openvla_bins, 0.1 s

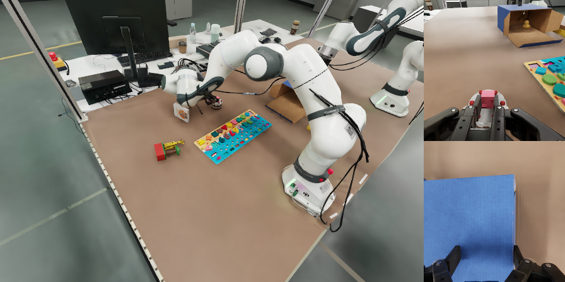R 641 -378 1251, -24 75 62, 71 -30 64, 80. L 23 -252 1150, 73 8 68, 45 69 -57, 22. Camera 752, 8 -66 -75

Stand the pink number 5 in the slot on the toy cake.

128 128 128 128 128 128 232 128 128 128 128 128 128 0
